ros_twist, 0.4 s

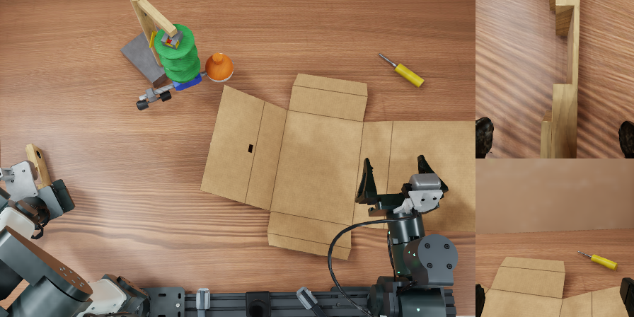R 242 -248 182, 100 4 -1, 4 -100 -3, 95. L 222 465 30, 44 20 -88, 40 -92 -1, 79. Camera 20 2 890, 32 4 -95, -1 -100 -5

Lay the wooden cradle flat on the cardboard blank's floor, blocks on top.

right_twist: {linear: {x: 0.000, y: 0.000, z: 0.000}, angular: {x: 0.00, y: 0.00, z: 0.00}}
right_gripper: {position: 0.095}
left_twist: {linear: {x: 0.000, y: 0.000, z: 0.000}, angular: {x: 0.00, y: 0.00, z: 0.00}}
left_gripper: {position: 0.000}
